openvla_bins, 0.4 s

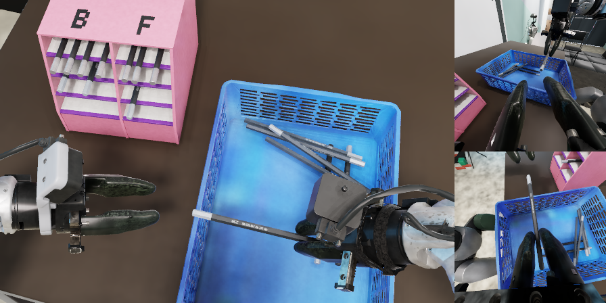R 85 92 611, -65 13 75, 23 -91 35, 7. L -90 55 619, 97 0 25, 15 81 -56, 24. Camera 730, 0 -45 -89

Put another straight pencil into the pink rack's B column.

129 128 125 131 122 115 0 133 135 123 127 137 143 86
